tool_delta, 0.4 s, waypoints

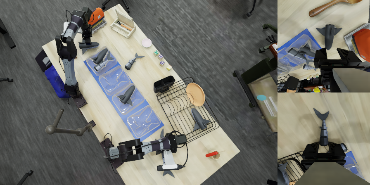R 174 1221 -50, 2 94 -34, -100 -1 -9, 47. L -375 1163 777, -5 100 2, -7 -3 100, 60. Camera 1258, 0 96 29, 100 0 0

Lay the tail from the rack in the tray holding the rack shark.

R514509422507501492456 L502492482503500544515
